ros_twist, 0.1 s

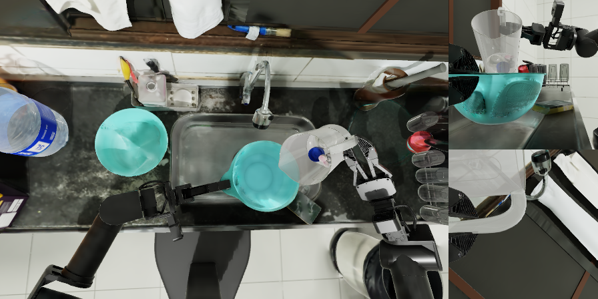R 417 -384 285, 88 45 12, 26 -69 68, 17. L 314 -69 108, 21 -98 0, 0 0 -100, 3. Camera 299 5 856, 16 -9 -98, -2 -100 9

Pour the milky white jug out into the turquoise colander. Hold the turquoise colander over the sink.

right_twist: {linear: {x: -0.034, y: 0.103, z: 0.041}, angular: {x: -0.68, y: -0.21, z: 0.01}}
right_gripper: {position: 0.000}
left_twist: {linear: {x: 0.000, y: 0.000, z: 0.000}, angular: {x: 0.00, y: 0.00, z: 0.00}}
left_gripper: {position: 0.000}
